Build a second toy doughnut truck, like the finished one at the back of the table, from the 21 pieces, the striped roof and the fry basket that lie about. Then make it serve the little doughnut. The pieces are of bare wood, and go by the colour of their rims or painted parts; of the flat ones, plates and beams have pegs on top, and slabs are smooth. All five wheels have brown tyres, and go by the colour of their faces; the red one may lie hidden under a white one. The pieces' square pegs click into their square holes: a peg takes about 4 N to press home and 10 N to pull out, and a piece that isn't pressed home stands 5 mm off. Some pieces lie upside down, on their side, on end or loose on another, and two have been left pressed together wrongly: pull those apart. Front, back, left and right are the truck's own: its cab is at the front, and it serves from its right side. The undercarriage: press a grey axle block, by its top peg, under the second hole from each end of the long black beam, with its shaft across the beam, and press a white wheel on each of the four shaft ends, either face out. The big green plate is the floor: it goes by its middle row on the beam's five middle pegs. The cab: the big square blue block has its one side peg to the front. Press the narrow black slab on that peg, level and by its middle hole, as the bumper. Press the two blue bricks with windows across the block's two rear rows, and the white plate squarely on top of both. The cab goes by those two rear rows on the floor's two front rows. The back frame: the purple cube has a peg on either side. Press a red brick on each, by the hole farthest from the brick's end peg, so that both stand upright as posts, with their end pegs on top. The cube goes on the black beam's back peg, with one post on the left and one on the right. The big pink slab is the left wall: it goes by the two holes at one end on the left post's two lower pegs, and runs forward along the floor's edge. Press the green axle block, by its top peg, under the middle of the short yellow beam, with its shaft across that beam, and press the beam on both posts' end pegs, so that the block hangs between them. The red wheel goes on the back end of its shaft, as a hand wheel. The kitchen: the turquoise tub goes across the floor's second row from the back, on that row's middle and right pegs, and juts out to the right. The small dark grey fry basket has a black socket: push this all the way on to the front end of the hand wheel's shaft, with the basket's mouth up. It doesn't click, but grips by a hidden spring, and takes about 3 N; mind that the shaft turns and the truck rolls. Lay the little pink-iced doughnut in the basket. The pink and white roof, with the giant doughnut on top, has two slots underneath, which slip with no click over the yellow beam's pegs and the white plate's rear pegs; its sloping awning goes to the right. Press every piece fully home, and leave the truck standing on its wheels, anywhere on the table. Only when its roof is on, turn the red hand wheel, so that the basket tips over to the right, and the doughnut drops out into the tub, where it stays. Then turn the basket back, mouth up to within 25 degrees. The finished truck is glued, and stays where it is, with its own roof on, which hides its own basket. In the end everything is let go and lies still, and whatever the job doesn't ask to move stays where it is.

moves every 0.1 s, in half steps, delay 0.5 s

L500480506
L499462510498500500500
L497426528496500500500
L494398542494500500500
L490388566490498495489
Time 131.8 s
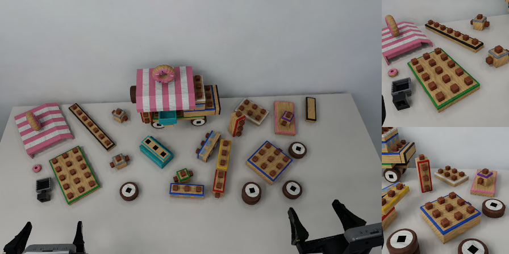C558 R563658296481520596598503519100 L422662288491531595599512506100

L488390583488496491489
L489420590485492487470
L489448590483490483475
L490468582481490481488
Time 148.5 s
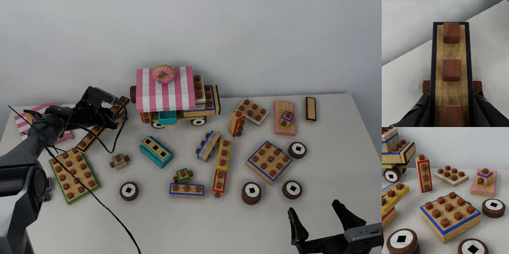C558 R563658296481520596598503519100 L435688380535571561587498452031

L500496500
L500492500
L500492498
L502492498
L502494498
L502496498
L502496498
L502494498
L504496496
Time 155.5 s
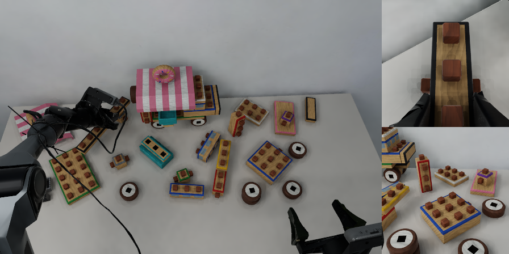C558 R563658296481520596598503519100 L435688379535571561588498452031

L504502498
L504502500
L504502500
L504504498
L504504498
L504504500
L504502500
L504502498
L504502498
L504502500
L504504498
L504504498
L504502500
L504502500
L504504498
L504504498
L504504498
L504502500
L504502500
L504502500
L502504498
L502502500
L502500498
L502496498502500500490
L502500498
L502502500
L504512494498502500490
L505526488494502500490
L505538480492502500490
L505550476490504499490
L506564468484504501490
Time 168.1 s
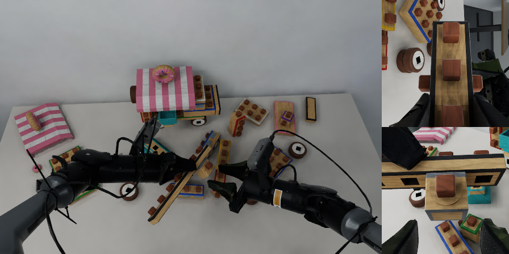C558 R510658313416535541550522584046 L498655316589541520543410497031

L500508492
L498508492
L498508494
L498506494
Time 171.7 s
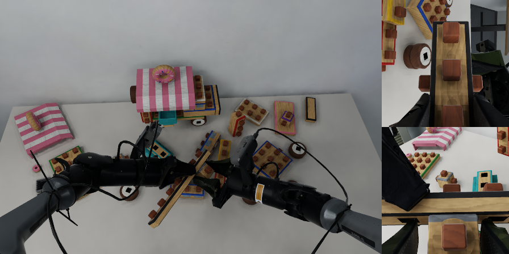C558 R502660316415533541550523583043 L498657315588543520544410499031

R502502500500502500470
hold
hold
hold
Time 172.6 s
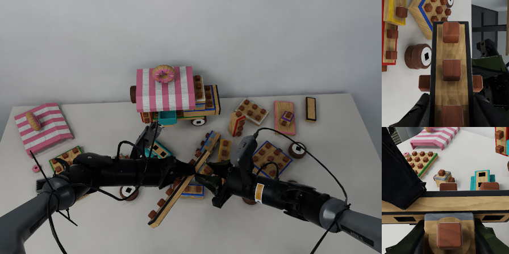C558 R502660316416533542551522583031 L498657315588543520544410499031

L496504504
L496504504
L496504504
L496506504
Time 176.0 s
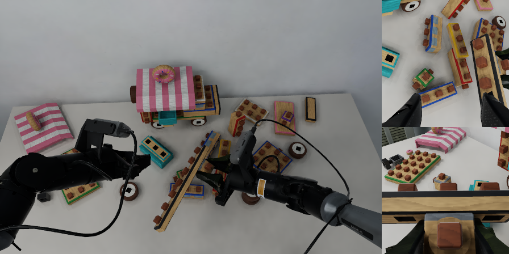C558 R502658318413531538541504591031 L469637317557564551582460458045

R498486506508494502490 L447442513531486522500
R498486506506498502490 L444446505533486528500
R498488506 L448484497522492533500
R498488506 L460524494510498533500
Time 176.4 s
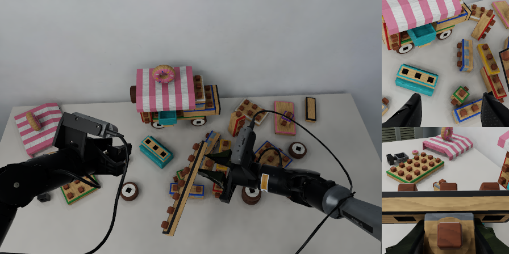C558 R503656319410528534533491594031 L458626320542558569589486457045

R498488506 L474546493501500528500
R498488506 L466550502502500534500
R498488506 L453540514510498541500
R498488506 L442516529522496543500
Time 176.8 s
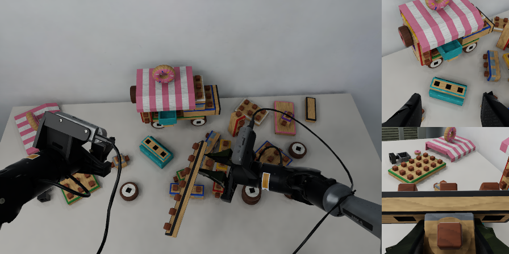C558 R503656319410528533532490594031 L451621319533555577591502460045

R498488506 L438496537530496544500
R498490504 L442476541534498542500
R500494502 L444468541536498542500
R500496502 L448466537534500544500
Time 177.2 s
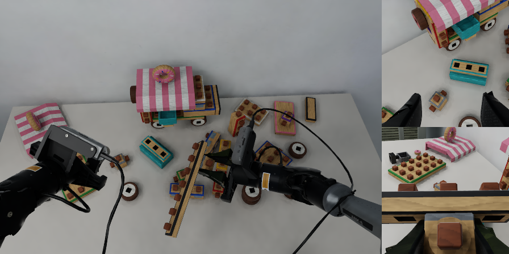C558 R503655319410528533531489594031 L445632317521563575588520458045

R500496502 L452466535534502544500
L456470530530504546500
L461474526526506545500
L467478520522508547500
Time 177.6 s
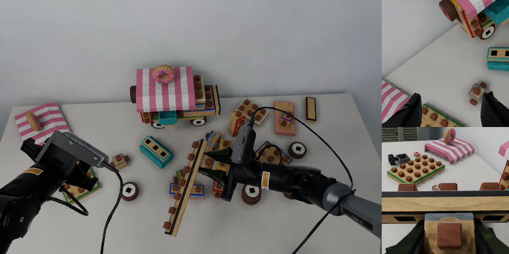C558 R503655319410527533531488594031 L437631322508555583581545462045

L471484516520510547500
L477486515518512547500
L483486515518514547500
L505466518524520539500
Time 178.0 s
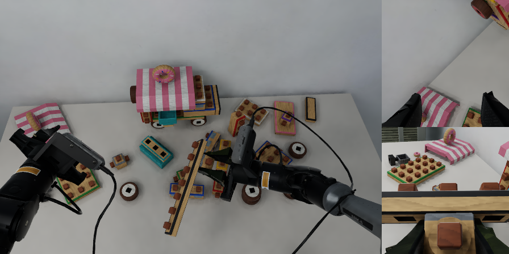C558 R503655319410527533531488594031 L431629325499547588568566466045

L527450523530526530500
L549434523537532516500
L559428519540534506500
L545444512530524502500
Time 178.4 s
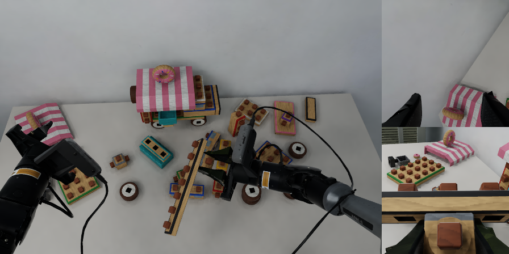C558 R503654320410526534532488594031 L426629327493540591546583468045

L544450506528522501500
L540456502526522501500
L542456500526522501500
L534462500520518499500
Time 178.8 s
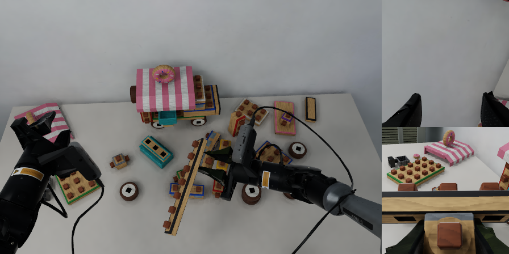C558 R503654320410526534532488594031 L431621330502524597530592476045

L524482499514514509500
L518498497509512517500
L516506497507510518500
L510508499503508516500
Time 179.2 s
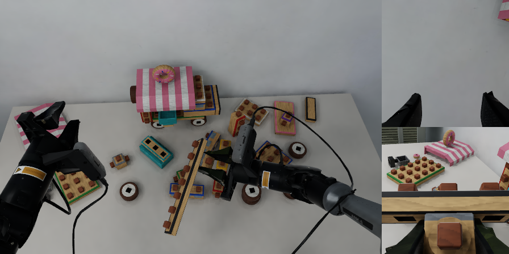C558 R503654320410526534532488594031 L438614331514512598526595485045

L506508498503506514500
L504508498501506512500
L502510498501504512500
L502504500502504508500
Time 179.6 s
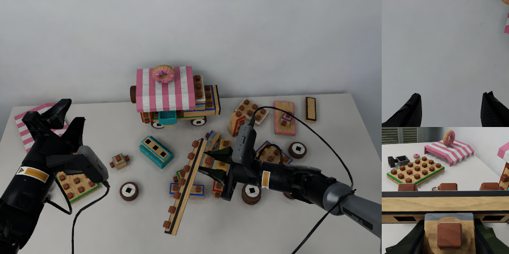C558 R503654320410526534532488594031 L440615331518510598518597486045

hold
L504496500
L504496500
L504496500
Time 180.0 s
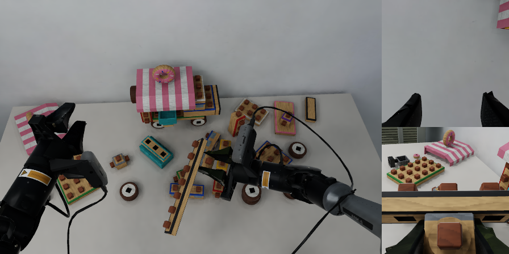C558 R503654320410526534532488594031 L440617330518513598509598485045

L504496500
L506494500
L506494500
L506494500
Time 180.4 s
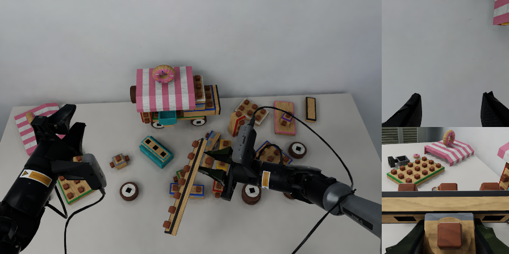C558 R503654320410526534532488594031 L440618330518513597507599485045

L506494500
L504494500
L504494500
L506494500
L506494500
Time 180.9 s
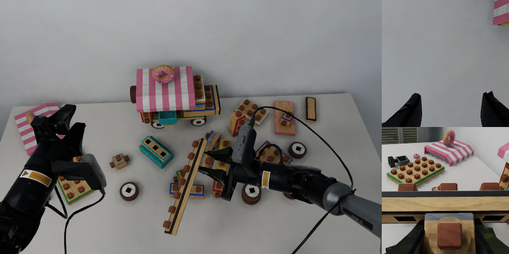C558 R503654320410526534532488594031 L440618330518513597507599485045

L506494500
L504494500
L504494500
L504496500
L504496500
L504496500
L502498500
L502498500
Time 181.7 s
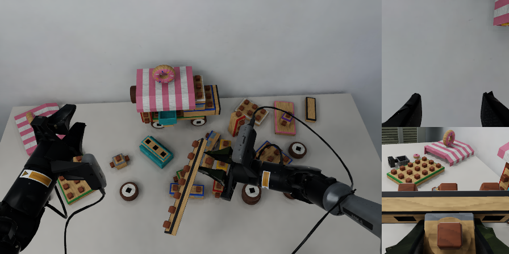C558 R503654320410526534532488594031 L440617330518513597508599486045

L502498500
L504496500
L502498500
L502496500
L502502500500502504500
L502506500500502508500
L514510501501508510500
L522512501501514512500
L542520500503524520500
L558526501505532524500
L566536498503536526500
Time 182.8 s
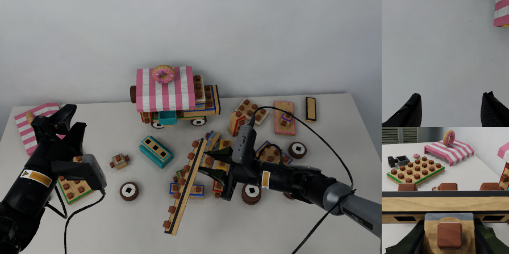C558 R503654320410526534532488594031 L440617330519513597506599486045

L570540494503538528500
L575542486503542528500
L577546482503544526500
L577548476503544524500
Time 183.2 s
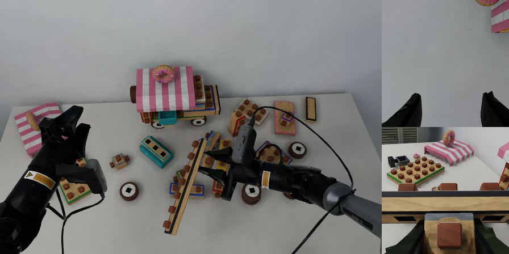C558 R503654320410526534532488594031 L445619330527513595496599488045

L576550470503546524500
L574552464501546522500
L572554460501546522500
L569556454499548520500
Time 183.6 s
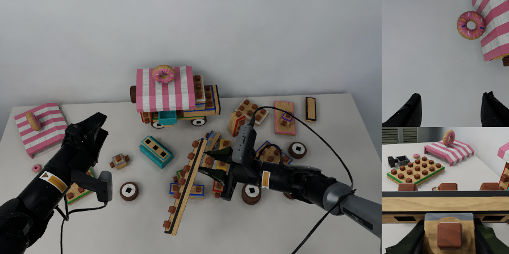C558 R503654320410526534532488594031 L457625328546517587477597493045

L565556447499548520500
L563556441497548518500
L559556437497550516500
L556556431495550514500
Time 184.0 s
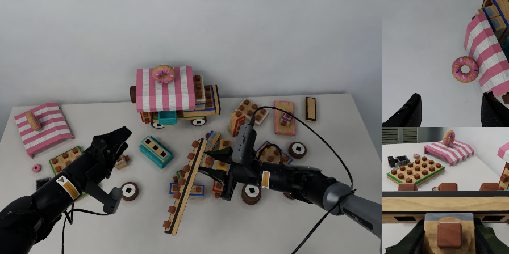C558 R503654320410526534532488594031 L467632323561521577466594501045

L548552430495548512500
L535540446496536508500
L527534453496530506500
L522530457496526504500
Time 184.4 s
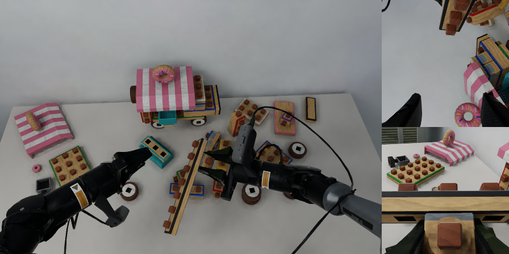C558 R503654320410526534532488594031 L476639315575528560458590511045

L520528457494524504500
L518526461494522504500
L513520473496516504500
L515518481496514502500
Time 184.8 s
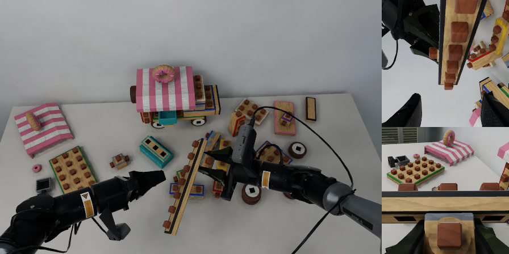C558 R503654320410526534532488594031 L482645306584532543457588519045

L517518485496512502500
L519518485494510502500
L519516485496510500500
L519516491496506500500
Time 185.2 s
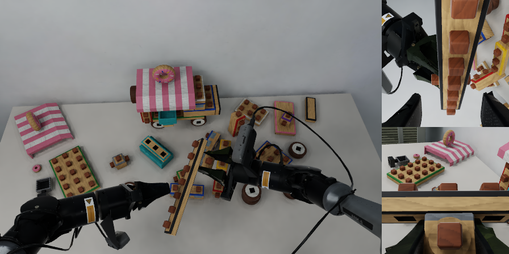C558 R503654320410526534532488594031 L485648301588534534457588523045

L518516499
L512512501
L506510502
L502510502
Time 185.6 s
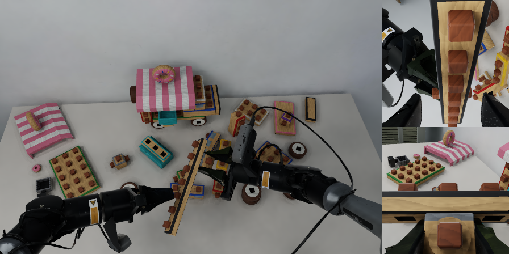C558 R503654320410526534532488594031 L487649299589535529458587524045

L502510502
L502510502
L502510502
L500510502
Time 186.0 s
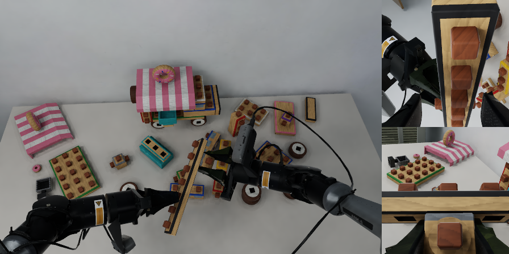C558 R503654320410526534532488594031 L489650298590535528459588525045

L500510502
L500508502
L500506502
L500506502
L500506502
L500506502
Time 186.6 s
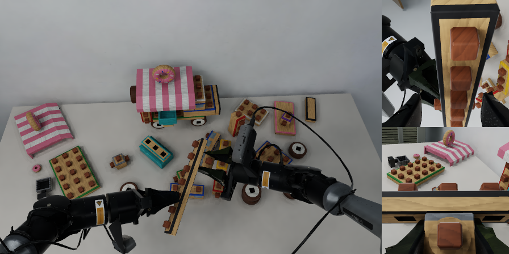C558 R503654320410526534532488594031 L489650298590535527458588524045

L500506502
L500506502
L500506502
L500504500
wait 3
L506502500
L510504501
L518510505498502500500
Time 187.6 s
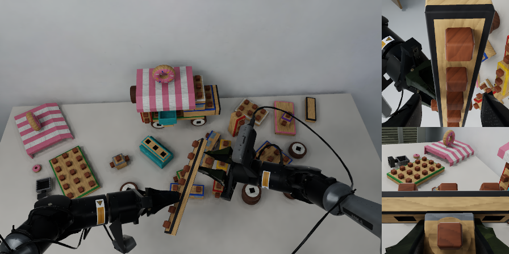C558 R503654320410526534532488594031 L489651298589535527458588524045

L522512509
L518510509
L517502511
L517498511
L519498511
L513496511
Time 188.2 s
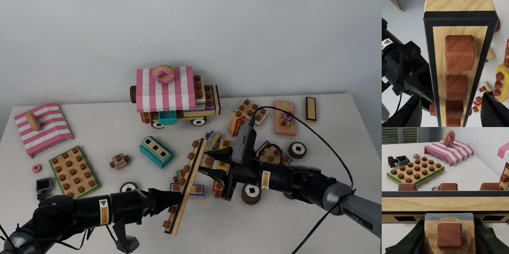C558 R503654320410526534532488594031 L491653298590536526458588522045

L513496511
L513496511
L513496511
L511494511
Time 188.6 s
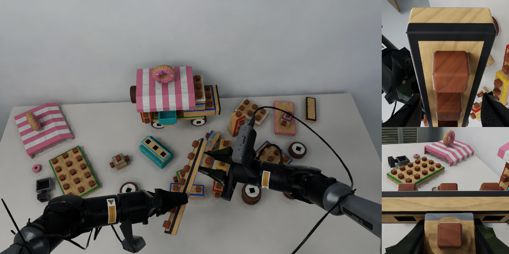C558 R503654320410526534532488594031 L494655299590537526458588522045

L510494509
L508492508
L506492506
L504490506502500498460
